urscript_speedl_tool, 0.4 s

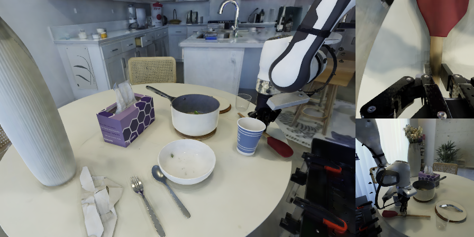R 334 407 610, 6 100 1, -96 6 -27, 16. Camera 435, -1 50 87, 100 2 0

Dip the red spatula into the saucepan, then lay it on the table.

speedl(in_tool([0.000, 0.001, 0.001, 0.00, 0.00, 0.00]), a=5)
rq_move(255)
